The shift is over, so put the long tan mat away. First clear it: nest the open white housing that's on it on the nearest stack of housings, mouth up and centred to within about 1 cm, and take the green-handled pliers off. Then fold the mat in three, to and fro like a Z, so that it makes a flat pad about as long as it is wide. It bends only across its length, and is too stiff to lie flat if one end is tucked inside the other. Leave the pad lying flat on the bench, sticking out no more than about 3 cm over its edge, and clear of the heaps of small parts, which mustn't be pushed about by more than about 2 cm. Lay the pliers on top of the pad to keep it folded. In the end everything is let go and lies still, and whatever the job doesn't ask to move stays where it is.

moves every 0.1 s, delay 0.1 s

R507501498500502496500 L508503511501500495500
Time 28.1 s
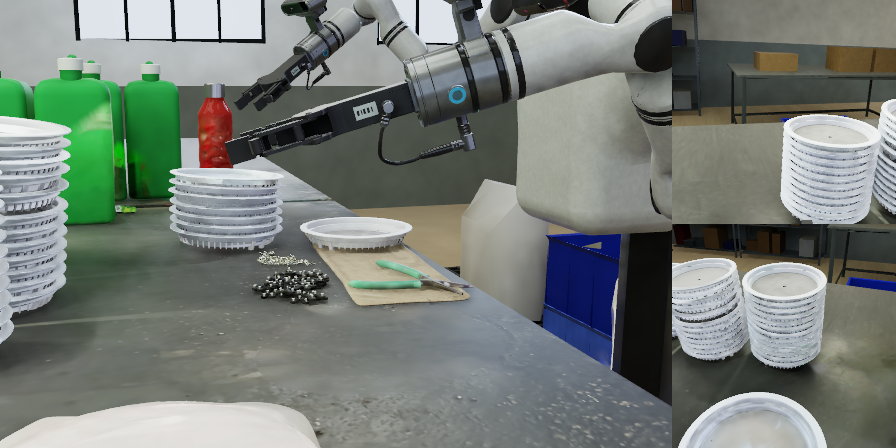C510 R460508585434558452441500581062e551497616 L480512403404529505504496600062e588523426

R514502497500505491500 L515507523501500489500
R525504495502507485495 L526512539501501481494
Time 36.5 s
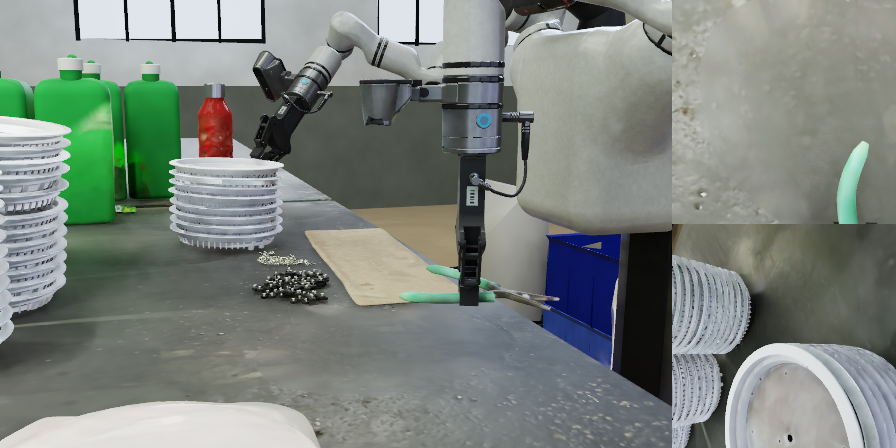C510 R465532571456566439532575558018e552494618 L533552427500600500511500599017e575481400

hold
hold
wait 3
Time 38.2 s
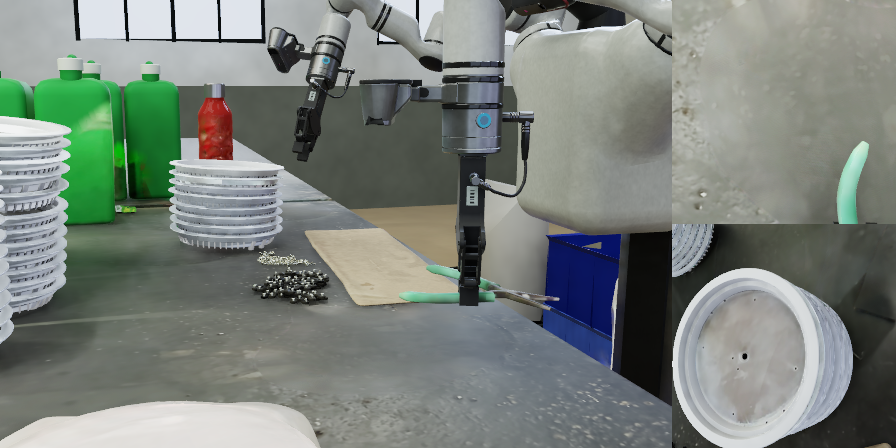C510 R485531578479587456518547586027e550479622 L533552427500600500511500599017e575481400

R525524501520484495500
R525531500519485495505
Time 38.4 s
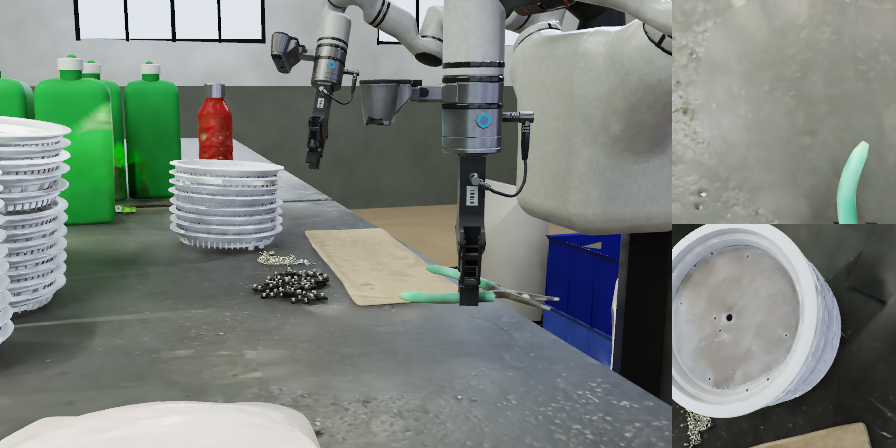C510 R491535578487594468510534594030e547477621 L533552427500600500511500599017e575481400

R524535500519485496500
R523537499517486496500
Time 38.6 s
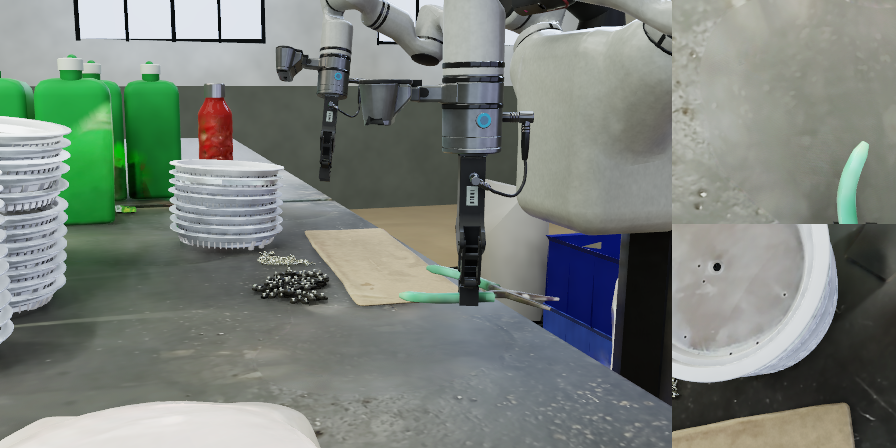C510 R496542579493598480500520598033e545478620 L533552427500600500511500599017e575481400

R520537498515487496500
R513531498511491497500
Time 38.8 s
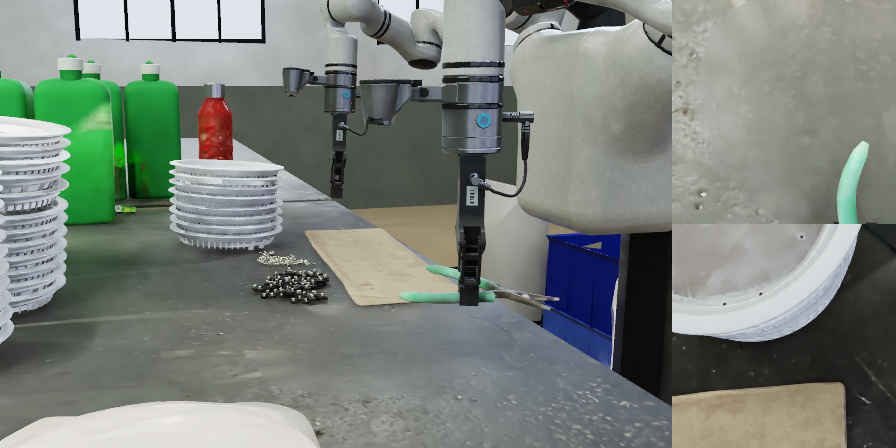C510 R502552579499600494489505599034e542480617 L533552427500600500511500599017e575481400

R507525498506494498500
R502520499502497500500
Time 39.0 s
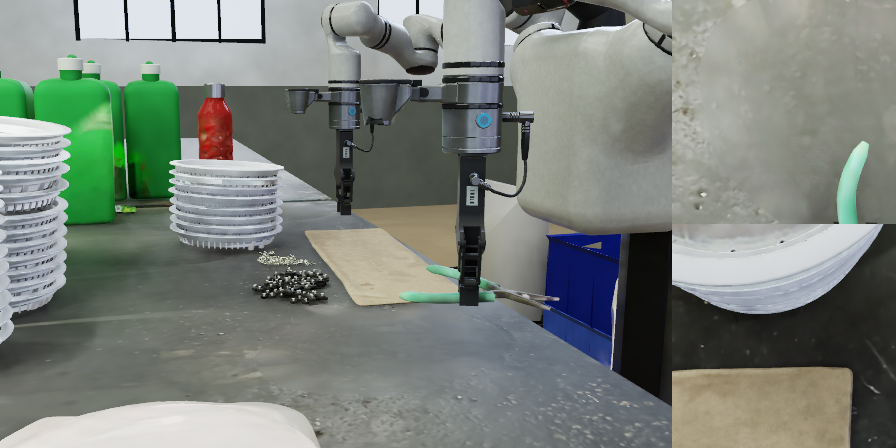C510 R504557579500600498486502599034e540482616 L533552427500600500511500599017e575481400

R500517499
R500512500
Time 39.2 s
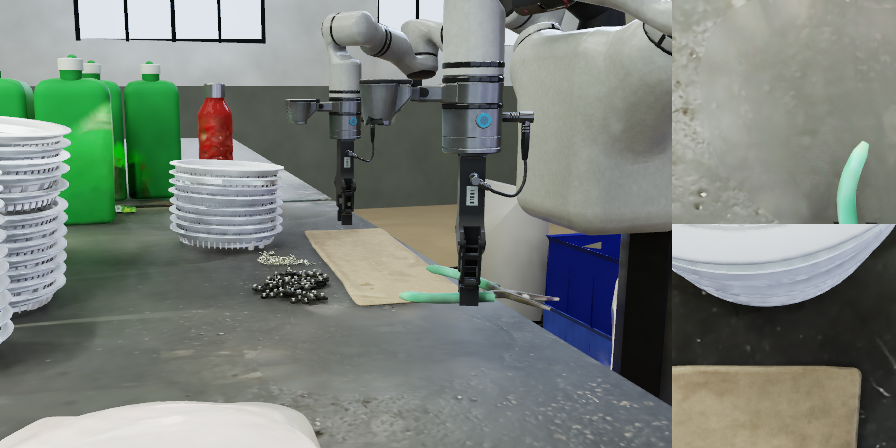C510 R504560578500600499484501599034e540485615 L533552427500600500511500599017e575481400

R500508500
R500504501
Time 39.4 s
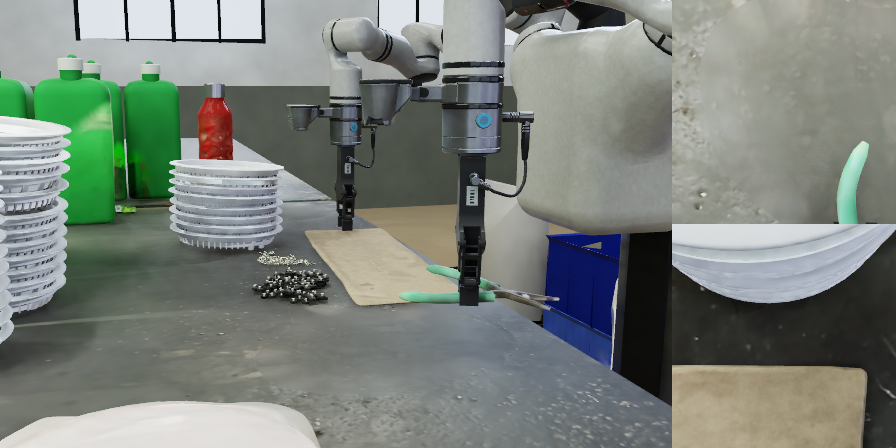C510 R504562578500600499483501599034e541486615 L533552427500600500511500599017e575481400

R500502502
hold
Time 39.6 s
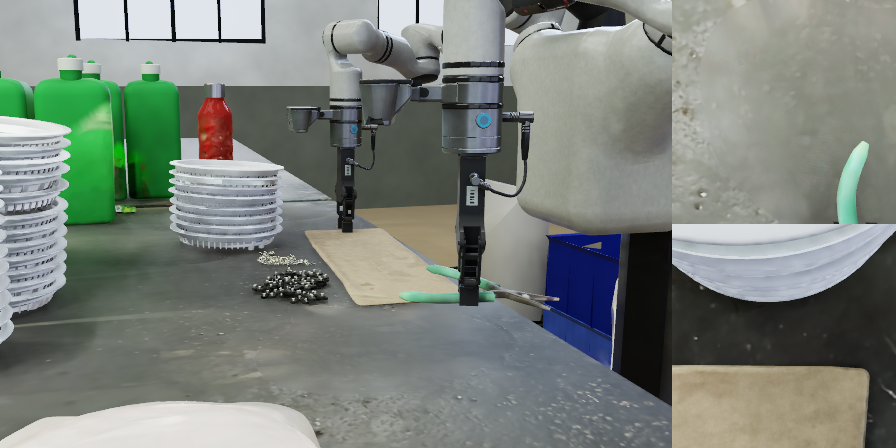C510 R504563578500600499483501599034e541486615 L533552427500600500511500599017e575481400

hold
hold
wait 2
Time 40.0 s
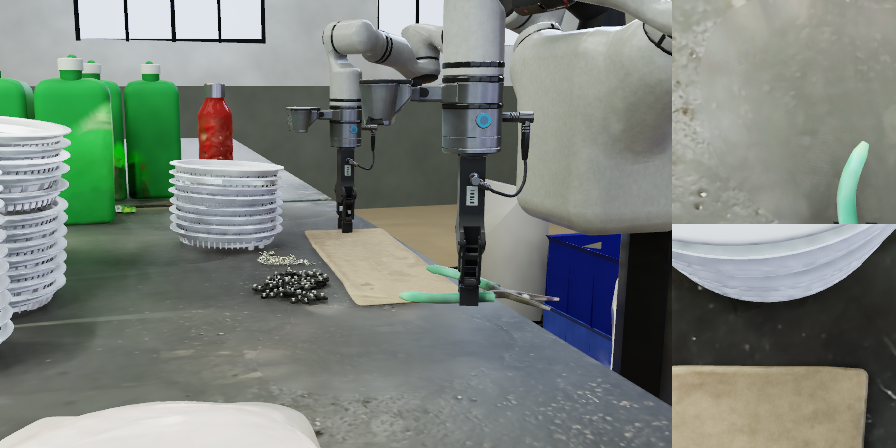C510 R504563578500600499484501599034e541486615 L533552427500600500511500599017e575481400

hold
hold
R500500500501500500466
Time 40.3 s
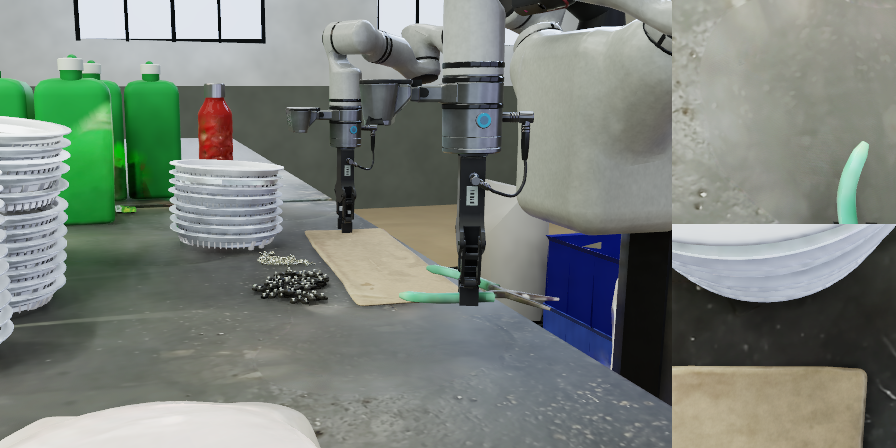C510 R504563578500600499484501599034e541486615 L533552427500600500511500599017e575481400

R500500500501500500466
R500499499500500500478
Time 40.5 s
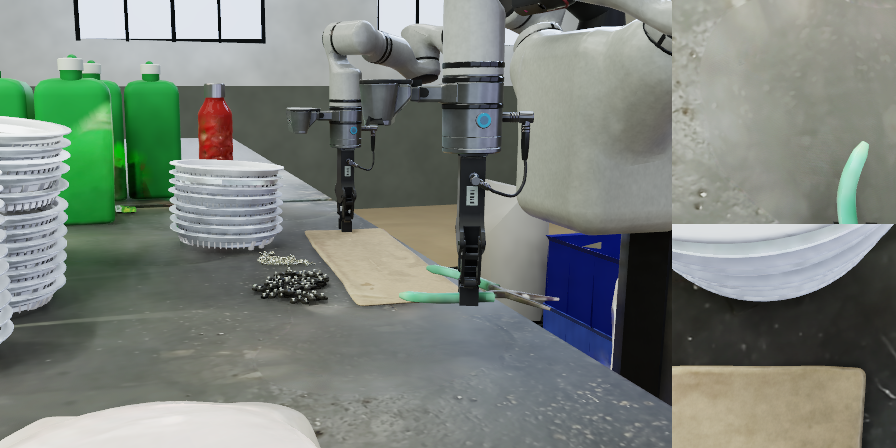C510 R504563578500600500484500599016e541486615 L533552427500600500511500599017e575481400

R500499499500500500491
R500499499500500500492
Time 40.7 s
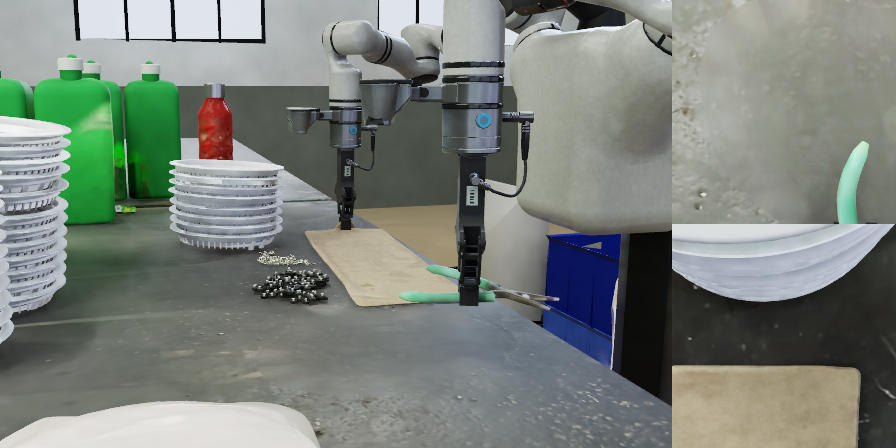C510 R504563578500600500484500599009e541486615 L533552427500600500511500599017e575481400

R500500499500500500492
R500500499
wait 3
R500488500
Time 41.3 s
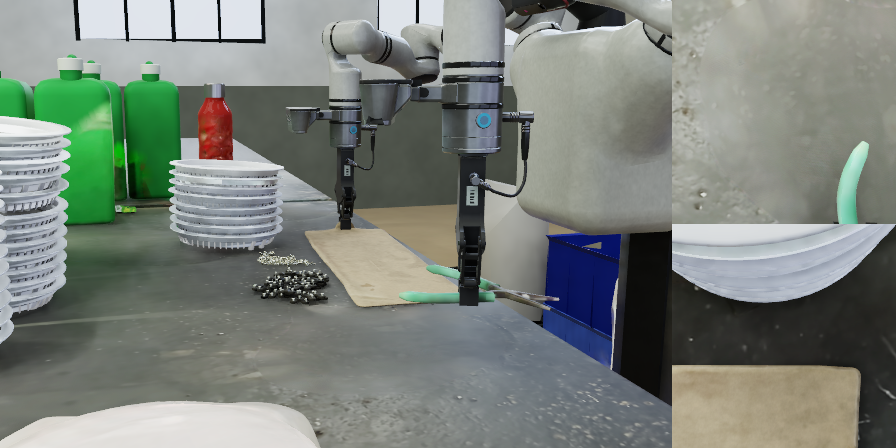C510 R504563578500600500484500599009e541486615 L533552427500600500511500599017e575481400

R500476499499500499492
R499459499498499500492
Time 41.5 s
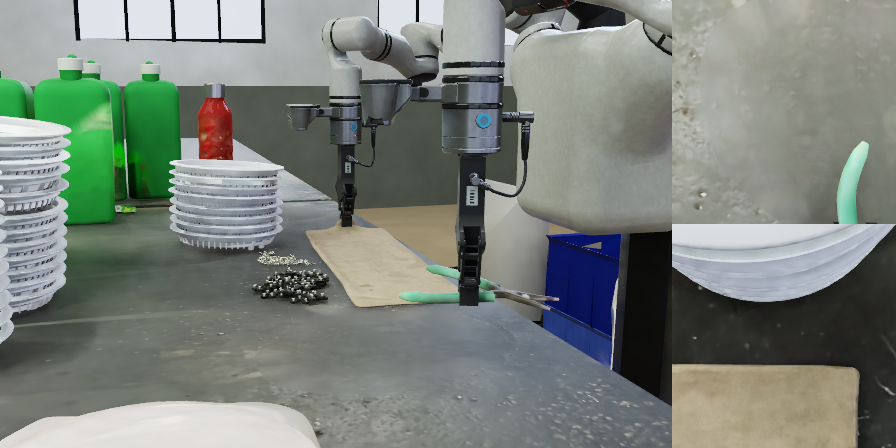C510 R504560578501600500484501599009e540485615 L533552427500600500511500599017e575481400

R500448499497500500492
R500442498497500500492
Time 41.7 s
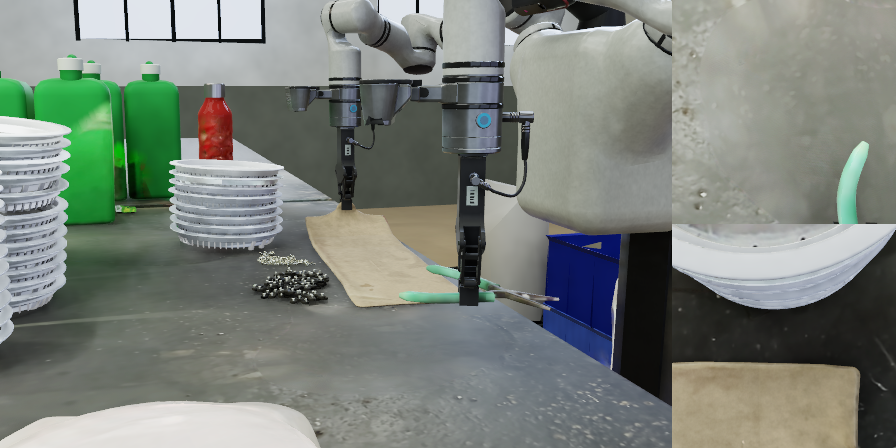C510 R504551577501600497484503599009e539480615 L533552427500600500511500599017e575481400

R501442497497500500492
R501441494497500500492
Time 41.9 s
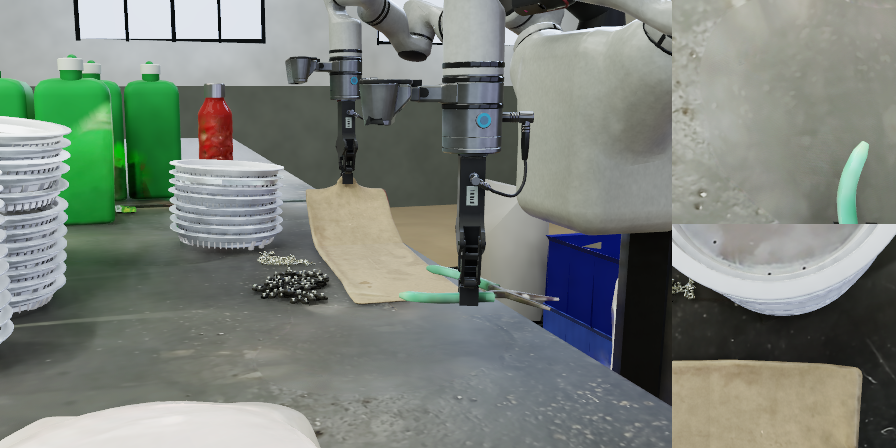C510 R505540576501600494484506598009e538474616 L533552427500600500511500599017e575481400

R502440492497500499492
R502439489496500500492e499451495
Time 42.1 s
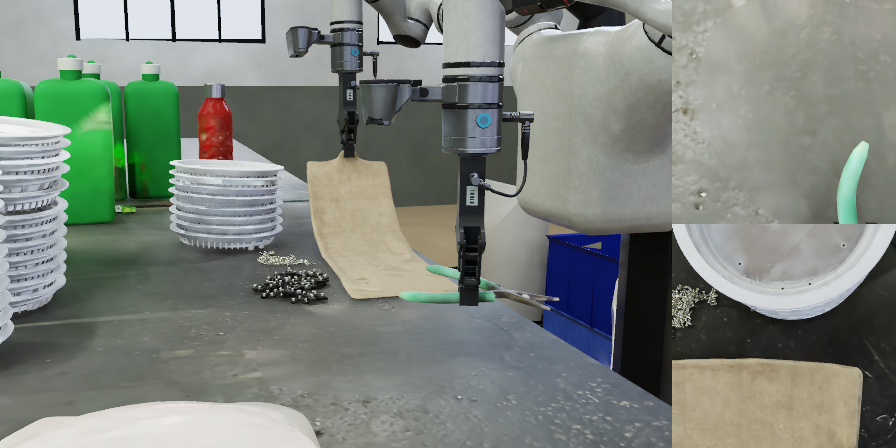C510 R505528574502600492484508598009e536467615 L533552427500600500511500599017e575481400

R502439487495500500492e503449494
R501440485495501500492
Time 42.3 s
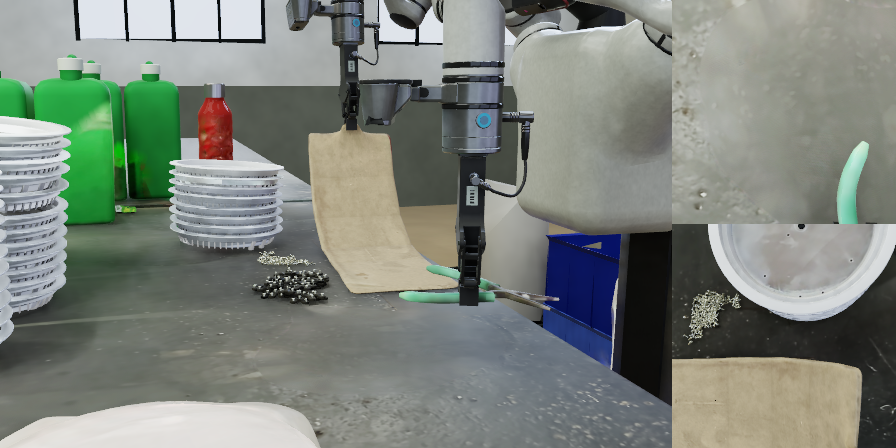C510 R506516571503599488484512598009e536458613 L533552427500600500511500599017e575481400

R503442481495500500492
R507450471494500500492e498467483
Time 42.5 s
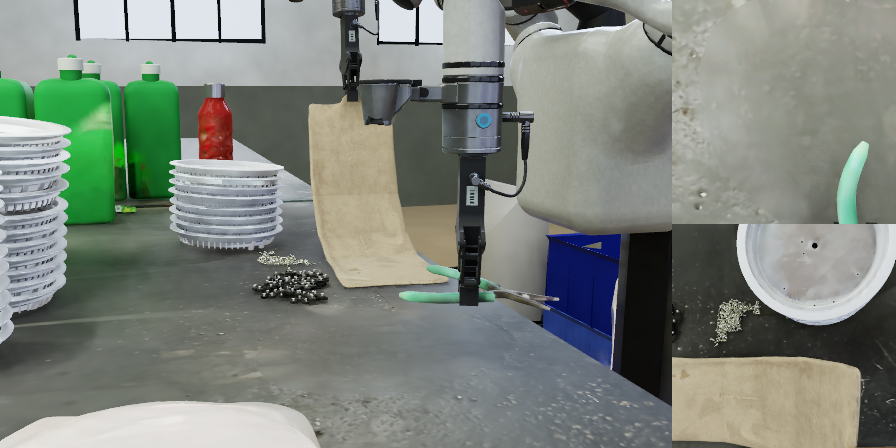C510 R507504568504599485484516598009e535450611 L533552427500600500511500599017e575481400

R509456463493500500492e500469483
R509466455492500500492
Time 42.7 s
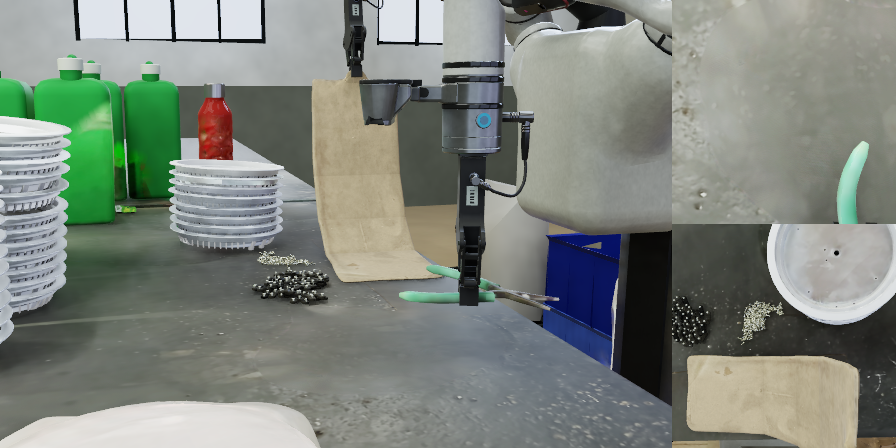C510 R509494562505598480485520597009e534444607 L533552427500600500511500599017e575481400

R509476450493499500492
R510489446494498499492
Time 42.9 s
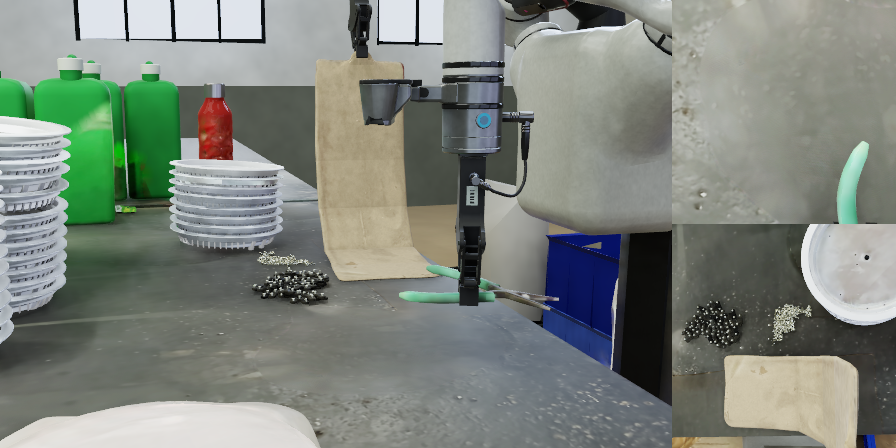C510 R511487550505597474486526596009e532440602 L533552427500600500511500599017e575481400

R510496443494498499492e491492481
R510503443494498500492e492494482
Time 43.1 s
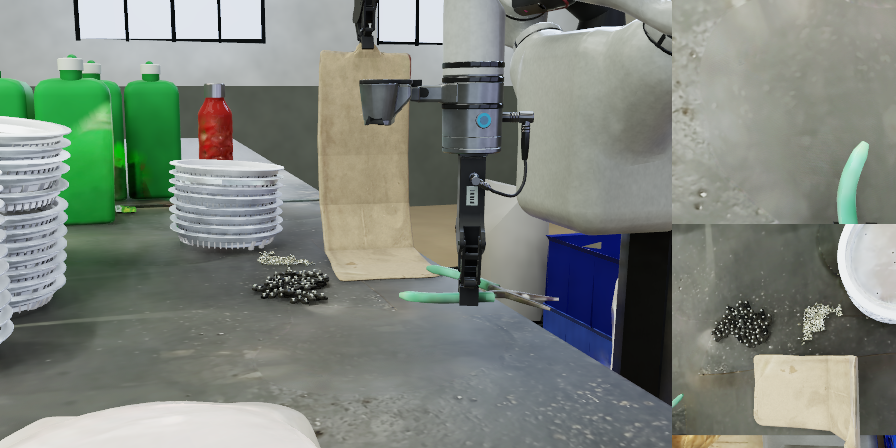C510 R512487541506596471486529595009e530439599 L533552427500600500511500599017e575481400

R510504444494499500492
R510509445495499500492
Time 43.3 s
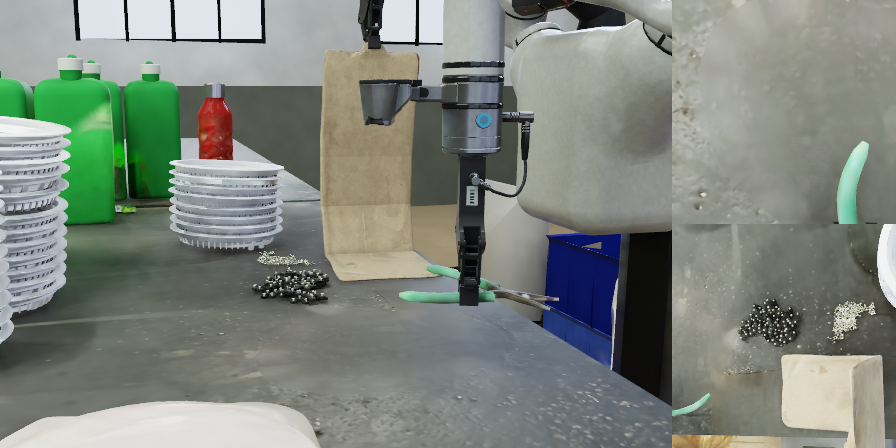C510 R514487530506594467486533593009e528438595 L533552427500600500511500599017e575481400

R510513445496499500492
R509517446496499500492
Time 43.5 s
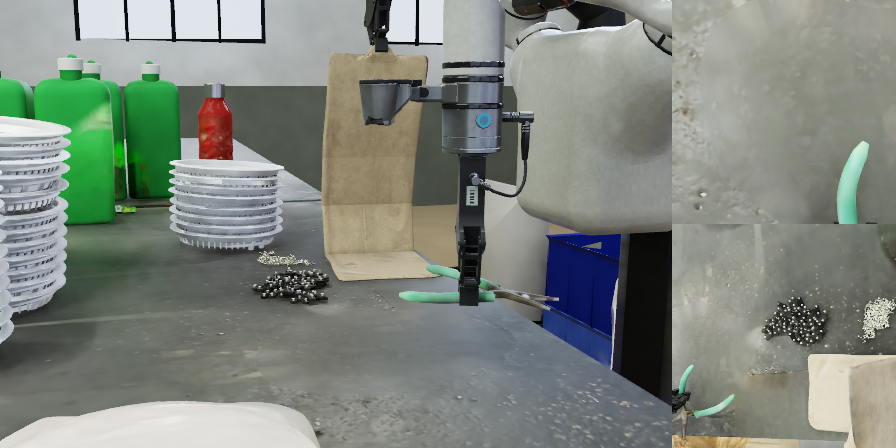C510 R517490516506593464486537592009e524439589 L533552427500600500511500599017e575481400

R509520448496498500492
R509523451496498499492
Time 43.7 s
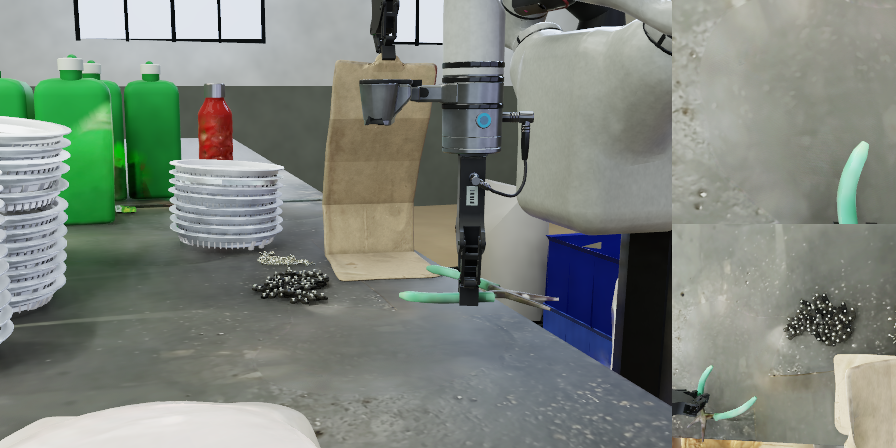C510 R518493507506592462486539591009e522441585 L533552427500600500511500599017e575481400

R509526453496499499492
R508531457497499500492
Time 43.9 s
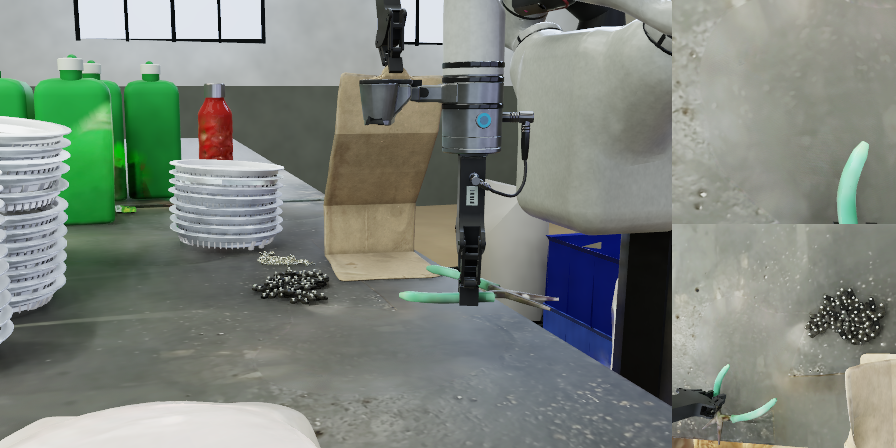C510 R520499495507591458486542590009e519444578 L533552427500600500511500599017e575481400

R508533460497499500492
R506535467
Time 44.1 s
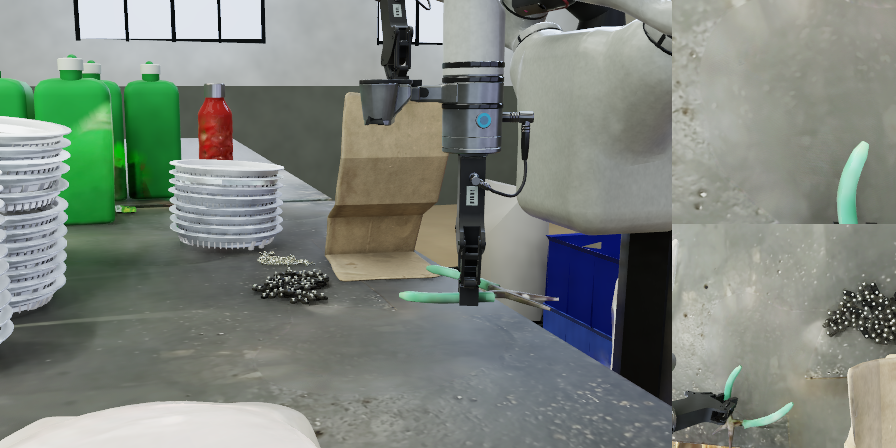C510 R521504489508590457486544589009e517447574 L533552427500600500511500599017e575481400

R505536474
R504536484
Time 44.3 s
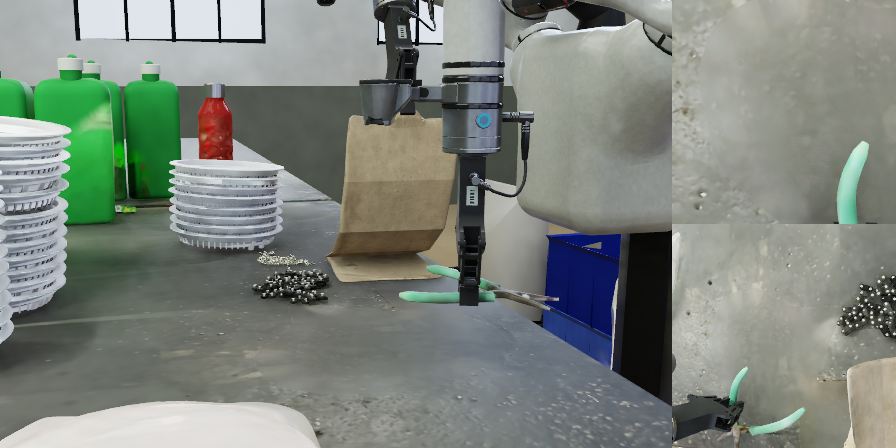C510 R522511483508590456486545588009e516450570 L533552427500600500511500599017e575481400

R503536491e494526493
R500527496e496521496
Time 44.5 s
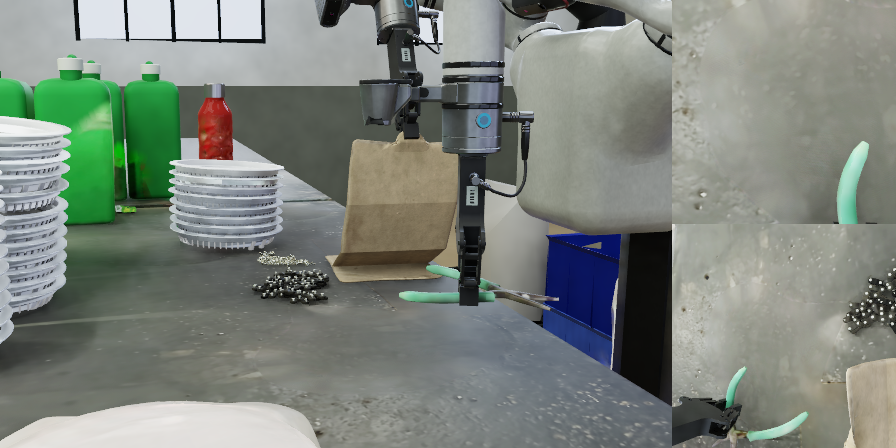C510 R523520480508590456486544588009e514455568 L533552427500600500511500599017e575481400

R500517497
R500507498
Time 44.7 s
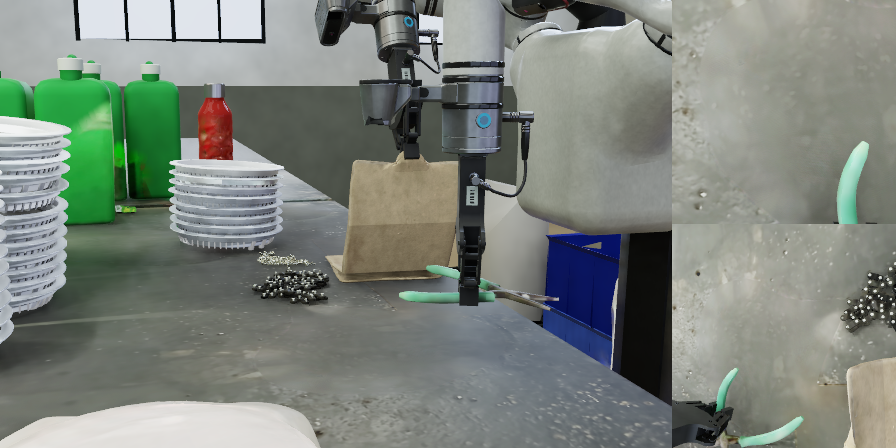C510 R523523479508590456486544588009e514458567 L533552427500600500511500599017e575481400

R500503500
hold
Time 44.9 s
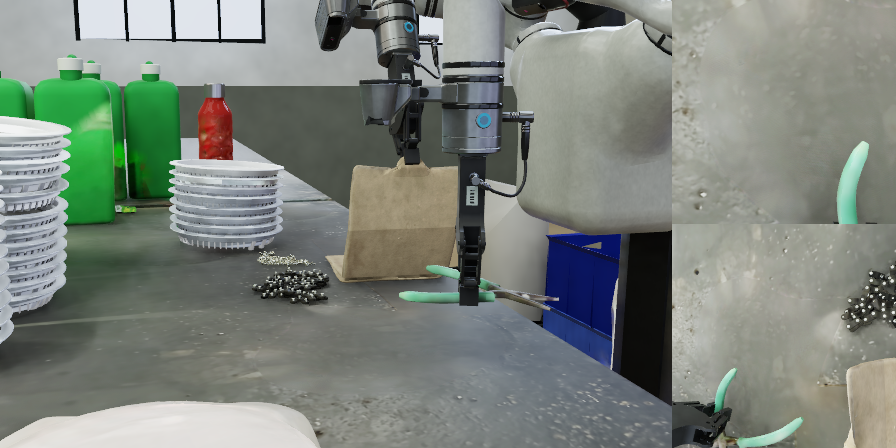C510 R523525479508590456486545588009e514459567 L533552427500600500511500599017e575481400

hold
R498501510502500500492
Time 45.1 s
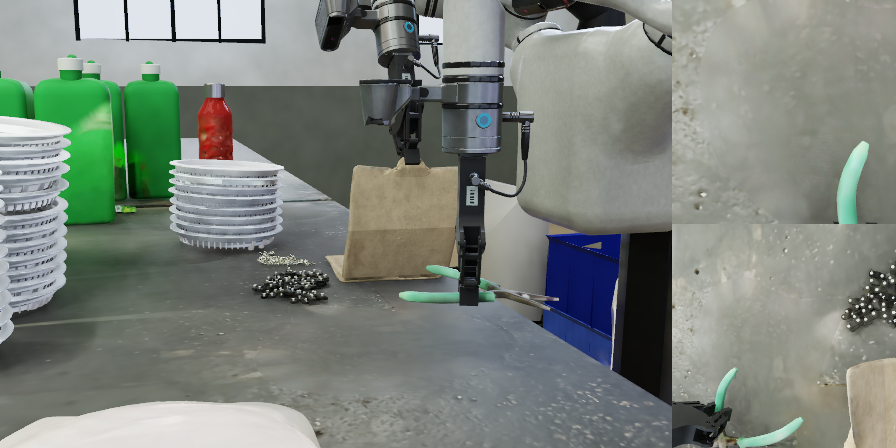C510 R523525479508590456486545588009e514459567 L533552427500600500511500599017e575481400

R496501520
R493501535503500501492
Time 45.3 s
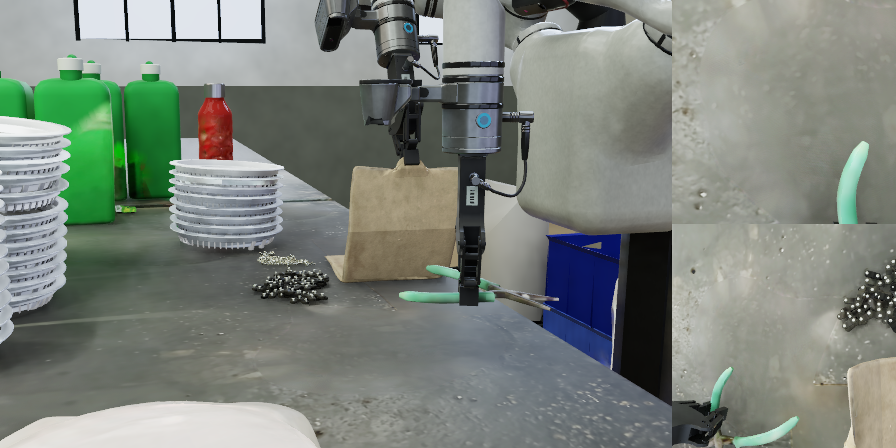C510 R523525482508590458485543589009e514459570 L533552427500600500511500599017e575481400

R491502545505501501492
R490506548506501501492
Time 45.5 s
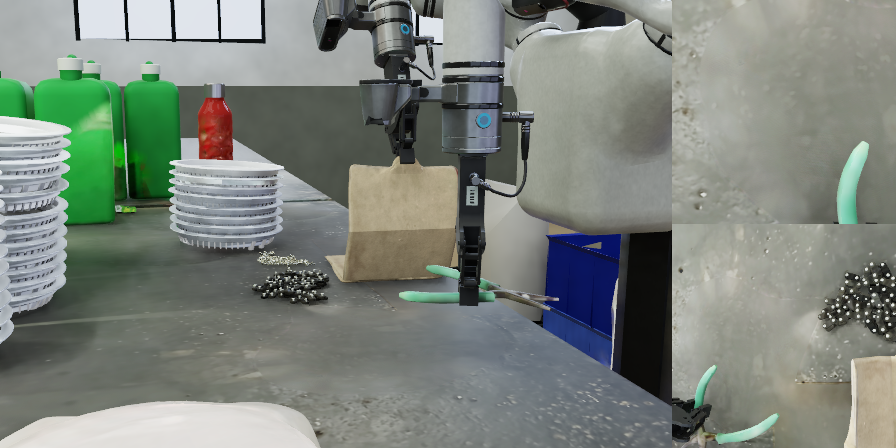C510 R522525489508591459485541590009e514458574 L533552427500600500511500599017e575481400

R490509547506501501492
R491515546507501501492
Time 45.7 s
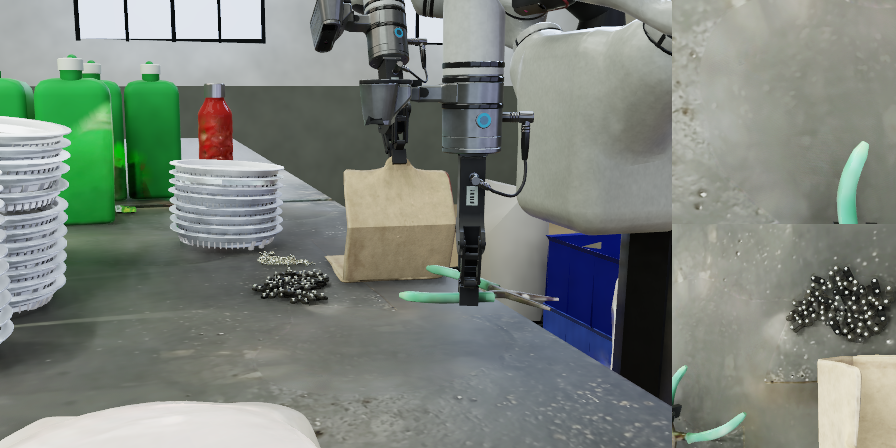C510 R520527498507593463484537591009e516458580 L533552427500600500511500599017e575481400

R491519544507501501492
R492526541507501501492e506512520
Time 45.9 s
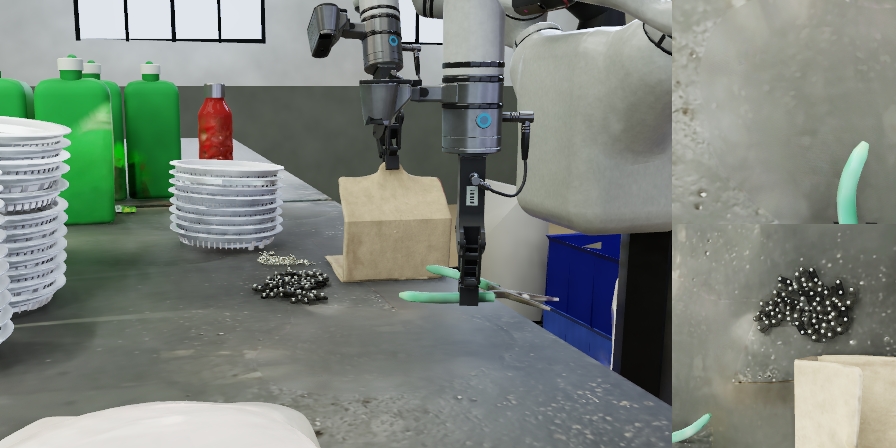C510 R519530507506594468484533593009e517458586 L533552427500600500511500599017e575481400

R492530539508501501492e505515517
R494534533508500501492
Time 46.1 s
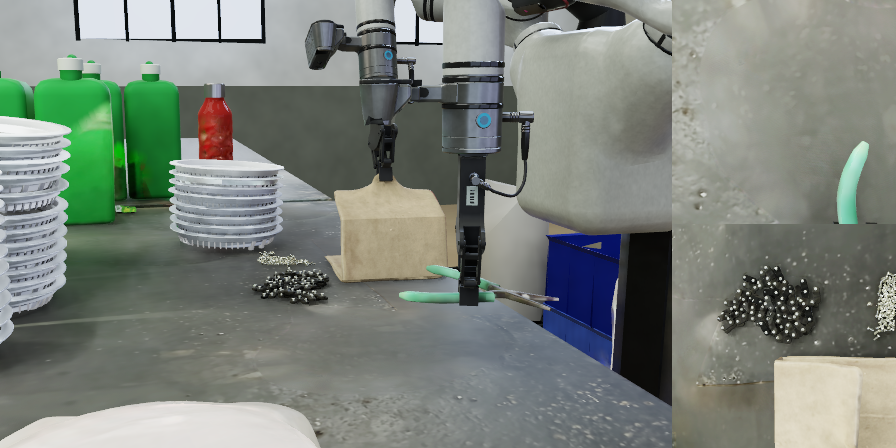C510 R517535515505596473484528595009e518460590 L533552427500600500511500599017e575481400

R495536530508500502492
R496535524507500501492
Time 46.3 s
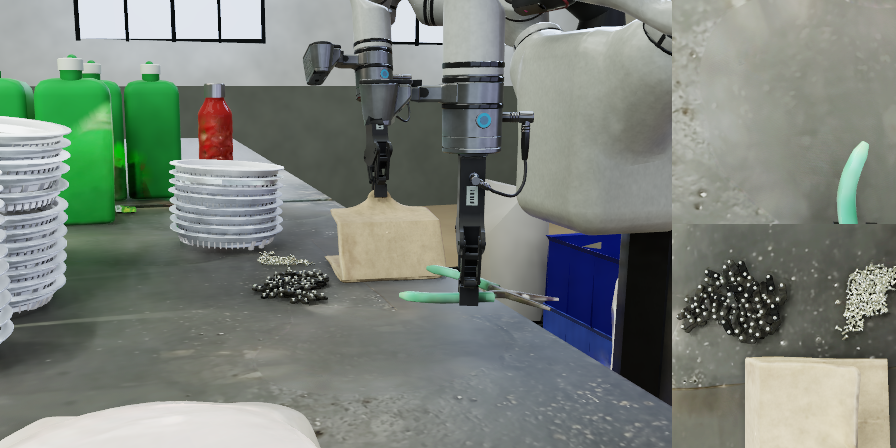C510 R516543522504598479484522596009e519463592 L533552427500600500511500599017e575481400

R496534519506500501492
R497531514505501501492
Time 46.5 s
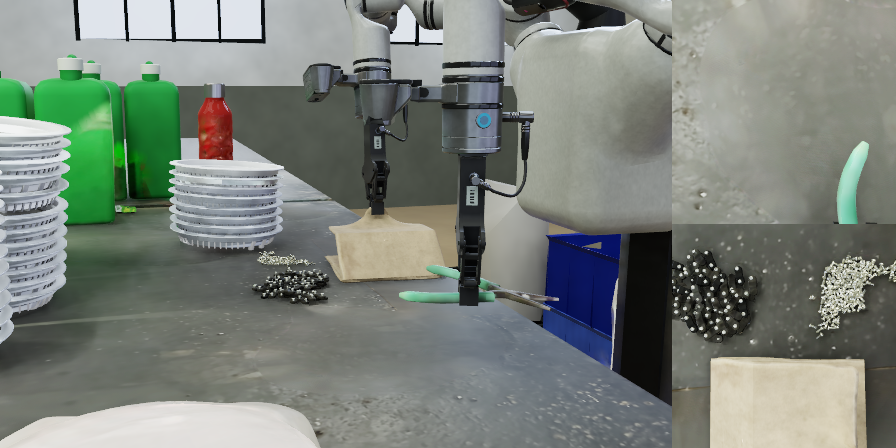C510 R515550526503599483483517597009e519466592 L533552427500600500511500599017e575481400

R498528511505501501492
R499520507
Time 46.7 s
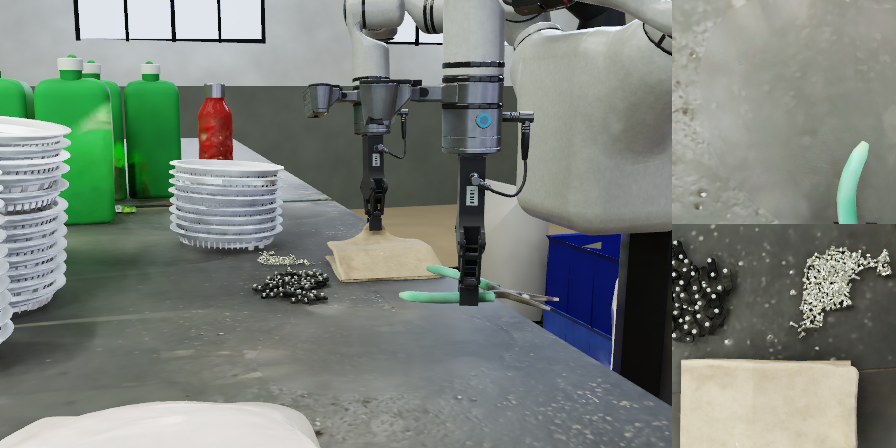C510 R515556529502599487484513598009e519469592 L533552427500600500511500599017e575481400

R499513505
R498506503
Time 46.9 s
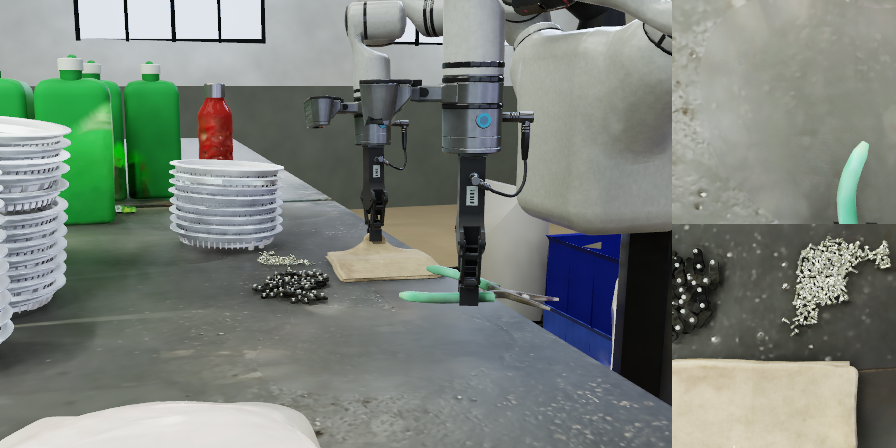C510 R515559530502599488484512598009e519471592 L533552427500600500511500599017e575481400

R498502502
R498501501
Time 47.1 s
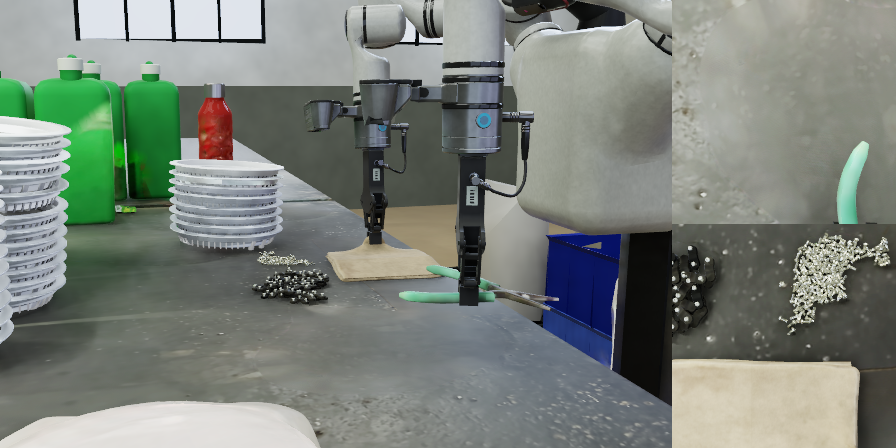C510 R515560530502599489484512598009e519471592 L533552427500600500511500599017e575481400

R498501501
R498501501
hold
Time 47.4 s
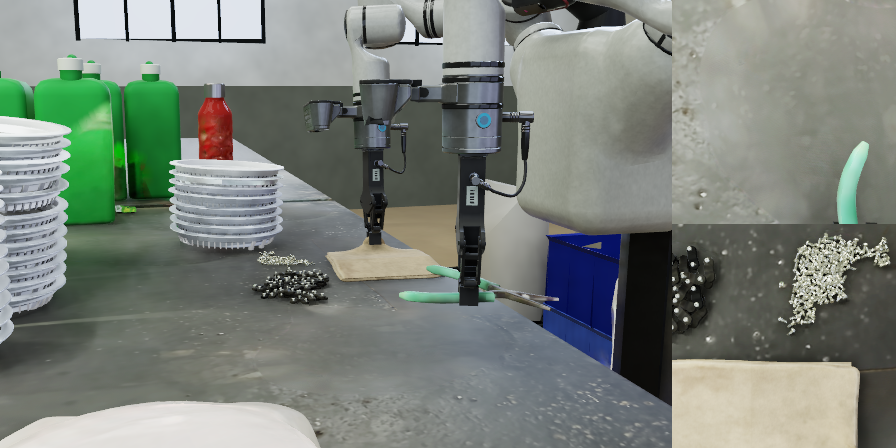C510 R515560531502599489484512598009e519471592 L533552427500600500511500599017e575481400

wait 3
R500500500501500500516
R500500500501500500516
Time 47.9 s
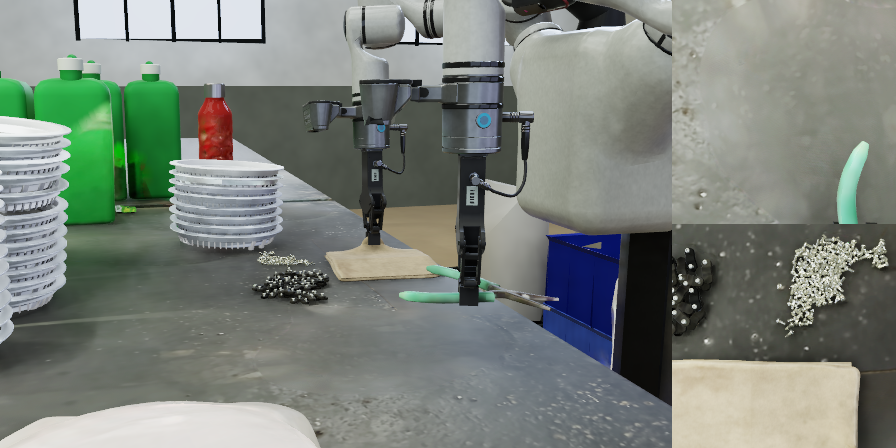C510 R514561531502599489484511598011e519471592 L533552427500600500511500599017e575481400

R500499500500500500514
hold
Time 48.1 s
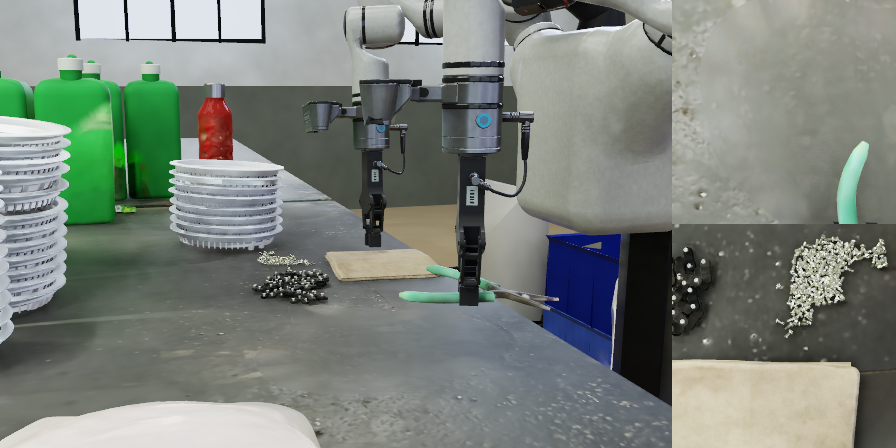C510 R514561531502599489484511598022e519471592 L533552427500600500511500599017e575481400

hold
hold
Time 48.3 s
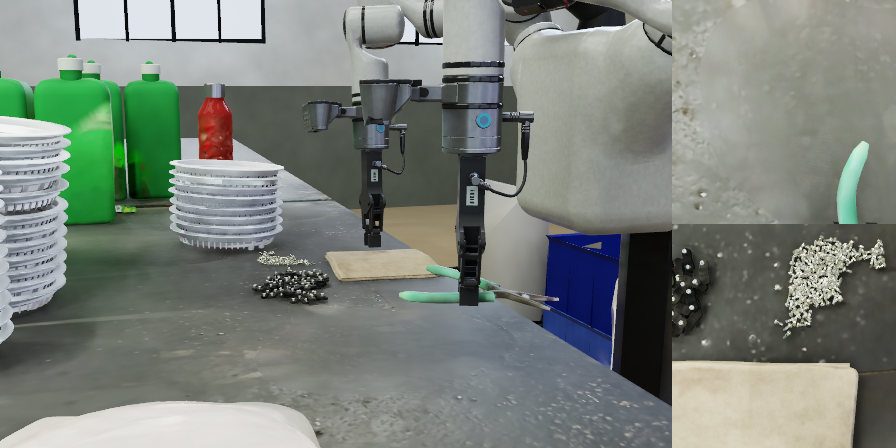C510 R514561531502599489484511598024e519471592 L533552427500600500511500599017e575481400

hold
R500490501 L498499512500498500490
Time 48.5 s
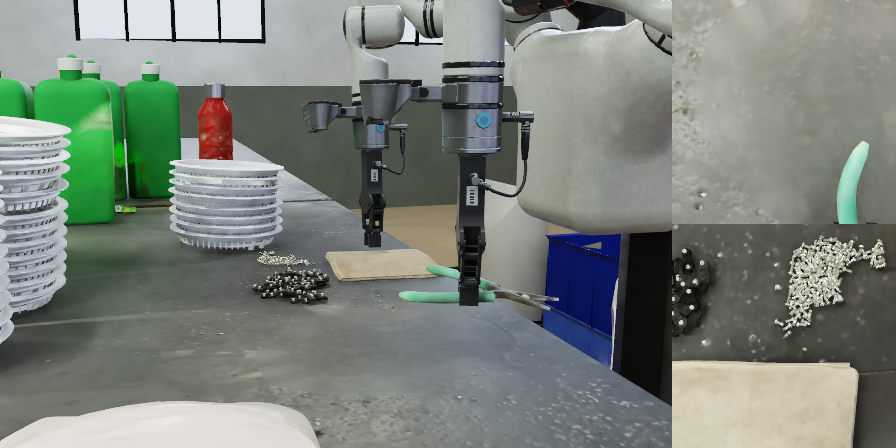C510 R514560531502599489484511598024e519471592 L533552427500600500511500599017e575481400

R500480502 L495498523500497500490
R498467509 L492497540500496500490
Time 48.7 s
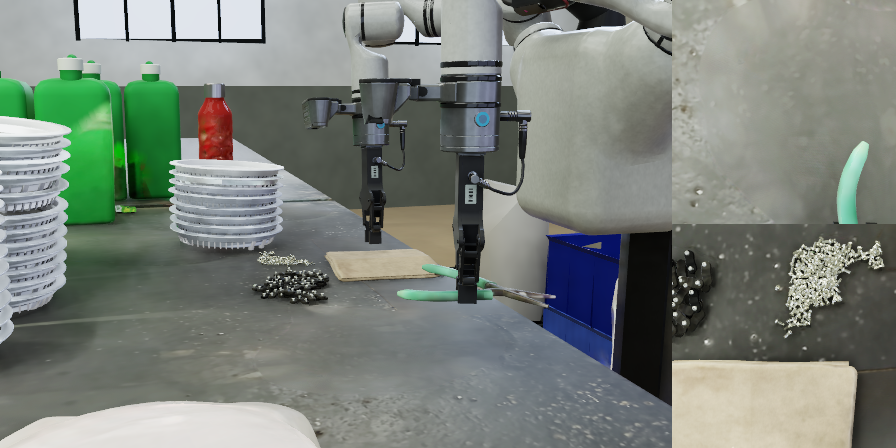C510 R514558531502599489485511598024e519470592 L532552430500600500508500600017e573481401

R497459515500499501500 L490497551500493500490
R493460528500500503500 L488496558500494501490
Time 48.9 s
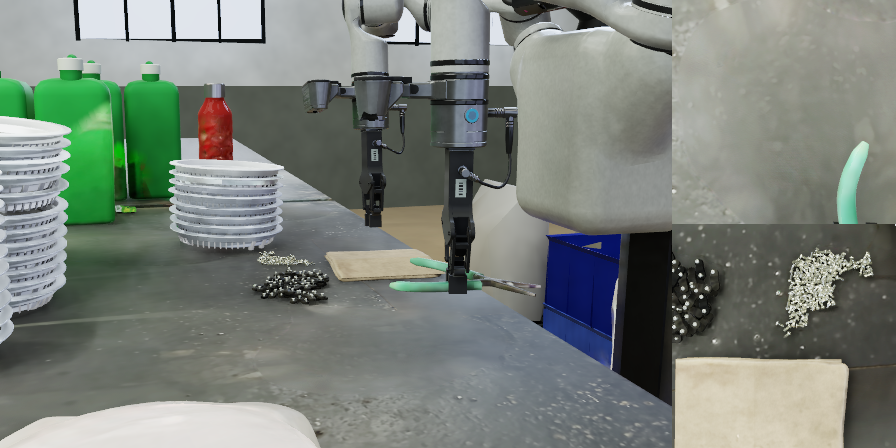C510 R514551533503599488484512598024e520465594 L531551438500600500502500600017e567482405

R491464537500500504500 L488496557500495500490
R489470550500501504500 L488497556500495500490
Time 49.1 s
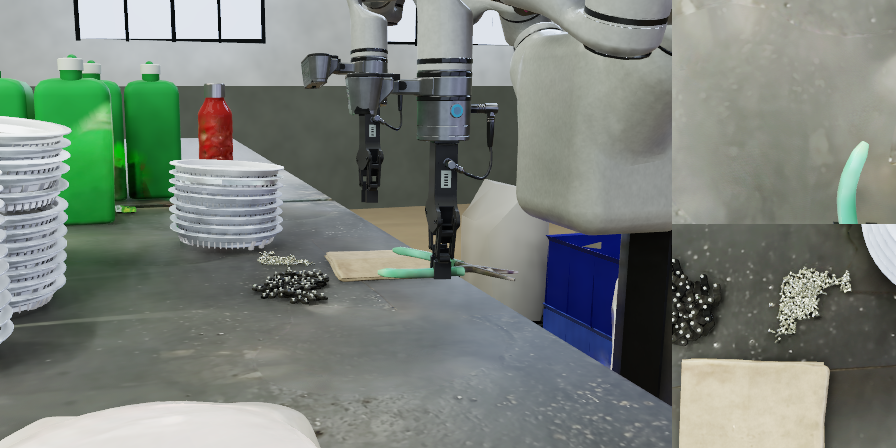C510 R512542538500599488483512598024e524459600 L528550450500600500496500600017e559482412

R488473555499501505500 L488498556500494500490
R488475560499503505500e549482540 L490499556500494500490
